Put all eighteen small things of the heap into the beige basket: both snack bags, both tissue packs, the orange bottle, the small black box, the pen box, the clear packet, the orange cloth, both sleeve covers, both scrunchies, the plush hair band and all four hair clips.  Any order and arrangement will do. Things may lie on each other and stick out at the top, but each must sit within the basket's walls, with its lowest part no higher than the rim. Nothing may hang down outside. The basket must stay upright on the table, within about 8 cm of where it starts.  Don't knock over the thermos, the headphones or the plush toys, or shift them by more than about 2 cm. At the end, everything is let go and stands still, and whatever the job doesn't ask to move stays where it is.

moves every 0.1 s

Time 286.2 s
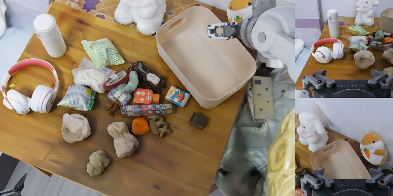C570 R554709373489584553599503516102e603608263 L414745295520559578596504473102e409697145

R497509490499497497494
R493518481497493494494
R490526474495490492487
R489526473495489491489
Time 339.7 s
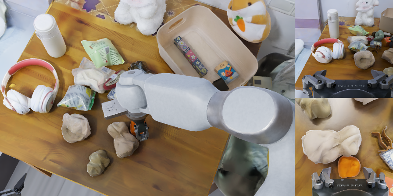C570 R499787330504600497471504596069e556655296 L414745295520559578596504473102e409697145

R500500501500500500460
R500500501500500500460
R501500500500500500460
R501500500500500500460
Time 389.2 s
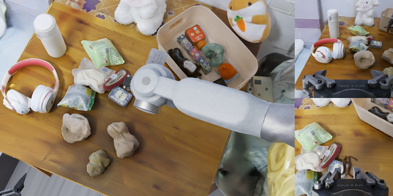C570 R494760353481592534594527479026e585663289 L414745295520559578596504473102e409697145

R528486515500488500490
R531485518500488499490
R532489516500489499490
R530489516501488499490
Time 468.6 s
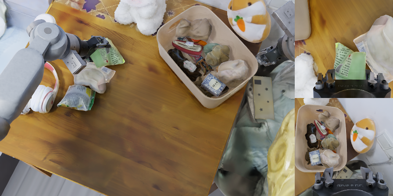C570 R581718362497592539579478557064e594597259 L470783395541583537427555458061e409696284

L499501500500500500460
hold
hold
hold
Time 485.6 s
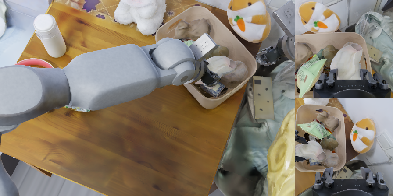C570 R581718362497592539579478557064e594597259 L551750363542584533556504417049e441649302

L508510503500497499490
L505513504
L504516501501498499490
L504512502
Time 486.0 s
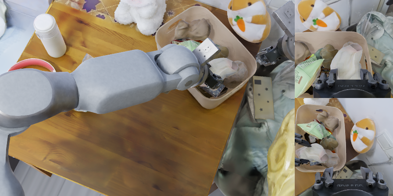C570 R581718362497592539579478557064e594597259 L554755363542584535558504419049e444652302

L503510501500499499490
L503507501
L501506503
L502506502
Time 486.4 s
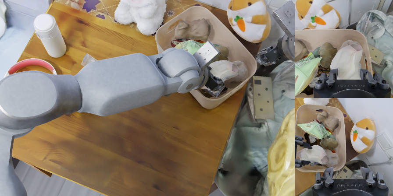C570 R581718362497592539579478557064e594597259 L554758363543583535559503419049e445655302

L502506502500499499490
L501505501
L501504502e503499500
L501502502e503497500
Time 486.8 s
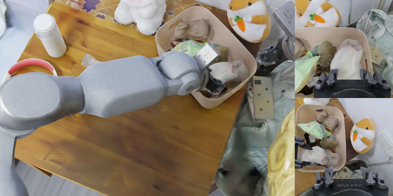C570 R581718362497592539579478557064e594597259 L555761363543583535560503420049e446656302

L500499502
L500498502
L500498502
L500499502
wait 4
L500502500
L500505500
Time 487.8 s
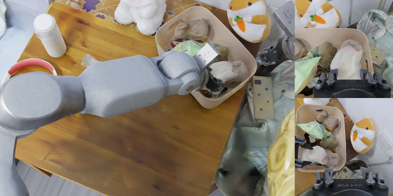C570 R581718362497592539579478557064e594597259 L555761364543583535560503420049e446656302

L500506500
L500507499
L501507499
L500508498
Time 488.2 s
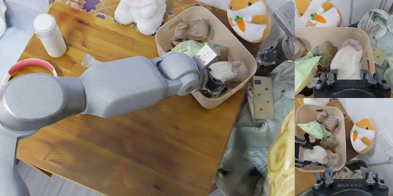C570 R581718362497592539579478557064e594597259 L555762364543583536560503420049e447657302

L500500500
L500500500500500500490
hold
hold
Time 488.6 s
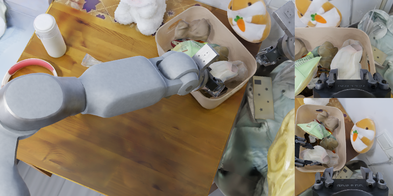C570 R581718362497592539579478557064e594597259 L555762365544583536560503420049e447657302

hold
hold
L500501499500500500516
L500501499500500500516
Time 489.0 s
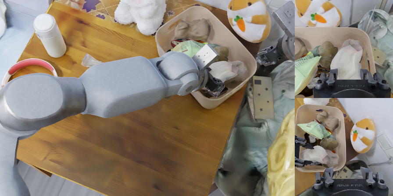C570 R581718362497592539579478557064e594597259 L555762364544583536560503420050e447657302

L500501499500500500514
L500500500500500500505
hold
hold
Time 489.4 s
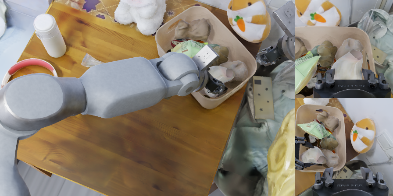C570 R581718362497592539579478557064e594597259 L555763364544583536560503420064e446657302

hold
L493487496500501501500
L486476491500502502500
L476476493501505505500
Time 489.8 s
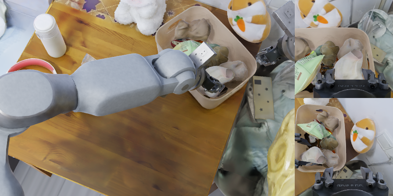C570 R581718362497592539579478557064e594597259 L551757363542583535558505419064e443652302

L470485493501509507500
L466491495501509508500
L464498501501509509500
L464504502501510509500
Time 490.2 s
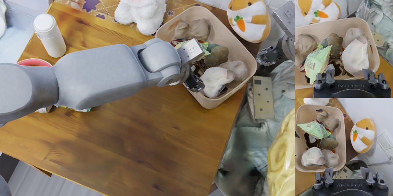C570 R581718362497592539579478557064e594597259 L538754362537587531546512412064e437643301

L465507505500509508500
L465507507500509509500
L465509509501510509500e506484498
L471508509501508508500e507486498
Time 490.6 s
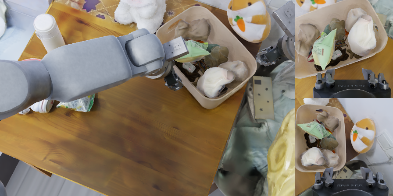C570 R581718362497592539579478557064e594597259 L524758364531591527531517407064e436638300

L470509509500509508500
L469510508499512509500
L472508510500509507500
L474508511500509507500
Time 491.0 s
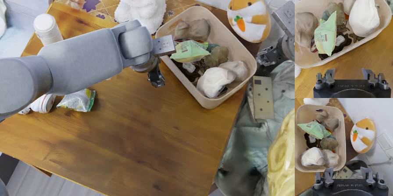C570 R581718362497592539579478557064e594597259 L513761367524594522515519403064e439637300

L470511509500511508500
L474509510500509507500
L473510509499509507500
L471512510499511508500e500515503
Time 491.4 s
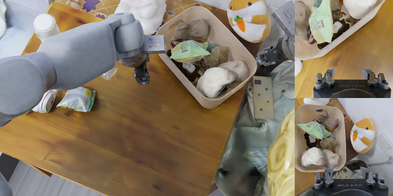C570 R581718362497592539579478557064e594597259 L502766370517597518497518402064e441638300

L472511510499509507500e495517503
L475510509498508504500
L473511510498511505500
L471511510498509507500
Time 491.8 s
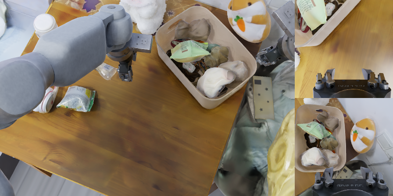C570 R581718362497592539579478557064e594597259 L491771372511599513482514403064e440644301

L472512510498509506500e498520502
L470512511498510506500e495524502
L469513510498508505500
L483506508499505503500
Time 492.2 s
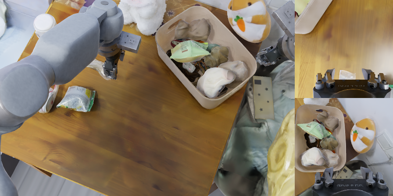C570 R581718362497592539579478557064e594597259 L480776376505600509468510406064e440652302

L486505507499504502500
L486507505499505502500e498516500
L483509505499504503500e496517500
L490507504
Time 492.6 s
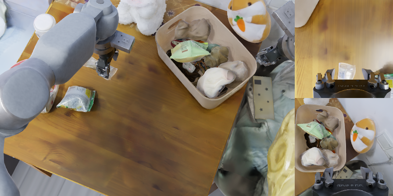C570 R581718362497592539579478557064e594597259 L475778377502600507462507408064e440656302

L492504504500502501500
L493503503
L494503502499502501500
L494504501
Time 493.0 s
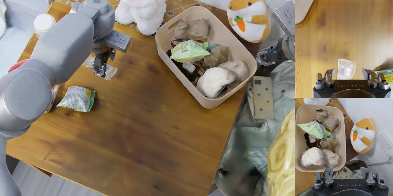C570 R581718362497592539579478557064e594597259 L472780378502600506460506409064e440659302

L494503503500502501500
L494503502e498510499
L495503502499501502500e498511499
L499502500
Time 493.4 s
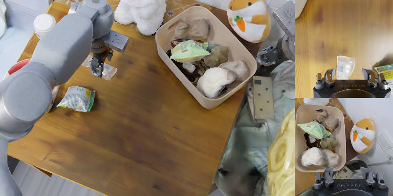C570 R581718362497592539579478557064e594597259 L469781379500600505458505410064e440662301

hold
hold
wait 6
L499501502501502500500
L498503503501503501500
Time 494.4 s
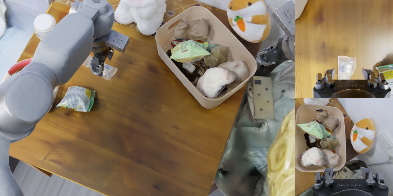C570 R581718362497592539579478557064e594597259 L469781379500600506456505410064e441663301

L497505503501504502500
L498505501
L499505501501501501500
L498506503501501501500
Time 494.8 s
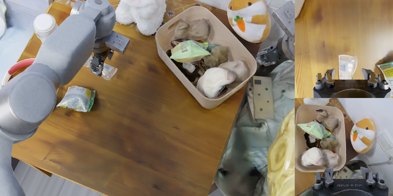C570 R581718362497592539579478557064e594597259 L469783380498600507453505412064e442664301

L498507502501502502500
L498505501e497508499
L498505501e496508499
L500507499500500499500
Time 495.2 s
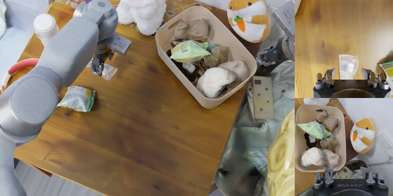C570 R581718362497592539579478557064e594597259 L469785381497600508451505413064e442667301

L498507500
L498507501
L498508501
L499508500
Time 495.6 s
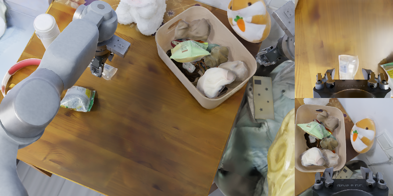C570 R581718362497592539579478557064e594597259 L468787381497600508451505413064e443669301

L499505500
L499505501
L499506501
L498508500
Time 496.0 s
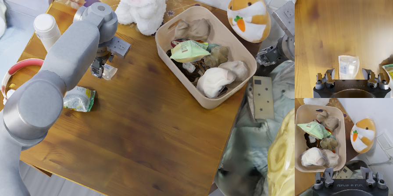C570 R581718362497592539579478557064e594597259 L468789381497600508451505413064e444671300

L498505500e499510498
L499505500e499510498
L501507499
L498508500
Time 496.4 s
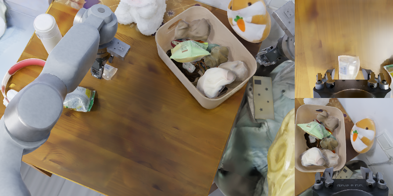C570 R581718362497592539579478557064e594597259 L468791382497600508451506413064e445674300

L499505500
L500500500
L500500500
hold
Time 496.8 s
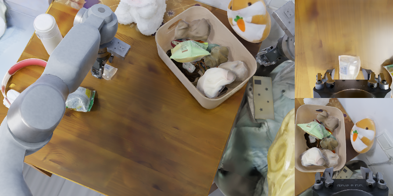C570 R581718362497592539579478557064e594597259 L468791382497600508451506413064e445675299

hold
L501501499
L501500498
L501500499500500500460
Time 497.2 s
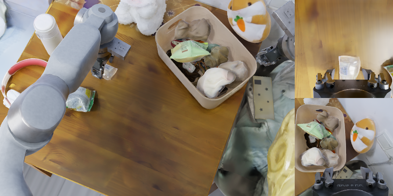C570 R581718362497592539579478557064e594597259 L468791382497600508451505413064e446675299

L500499500500500500460
L499500501500500500460
L499501501500500500460
L499500500500500500460
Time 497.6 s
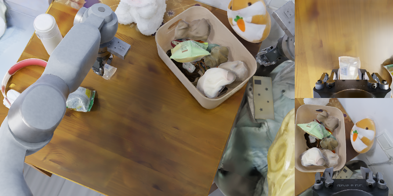C570 R581718362497592539579478557064e594597259 L468791382497600508451505413043e446675299

L500500499500500500460e496499500
hold
hold
hold
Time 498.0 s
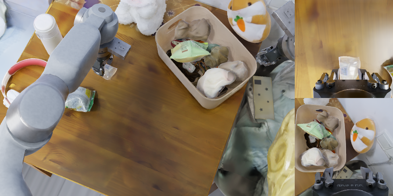C570 R581718362497592539579478557064e594597259 L468791382497600508451506413043e444674300

hold
L499486500
L500471500
L511454502503495496490
L523449500504490493490
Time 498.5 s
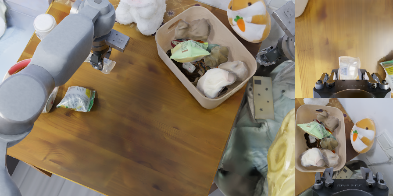C570 R581718362497592539579478557064e594597259 L468781383498599510455508411043e438666301

L534452497504488491490
L543458497505487490490e475483498
L544465497504487489490e479493497
L546468498504487488490
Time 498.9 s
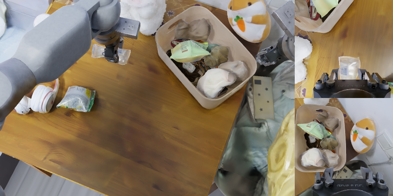C570 R581718362497592539579478557064e594597259 L482764382508598516476518405043e428657301

L542473499504488489490
L538477499503489490490
L527484499502491493490
L528485499502491493490
